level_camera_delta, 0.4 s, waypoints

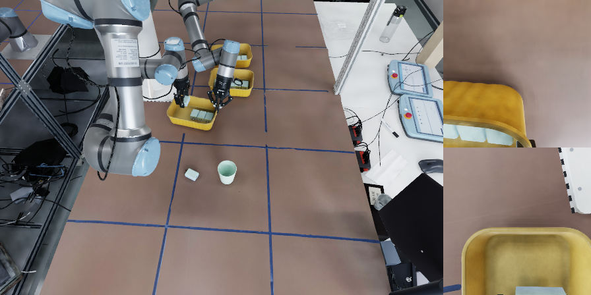R -189 919 917, 0 100 0, 27 0 96, 62. L -32 960 898, -23 82 -52, 96 11 -26, 8. Camera 1017, -1 82 57, 100 1 0

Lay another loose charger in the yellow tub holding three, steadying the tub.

R500534498500500500482 L500500500500500500492
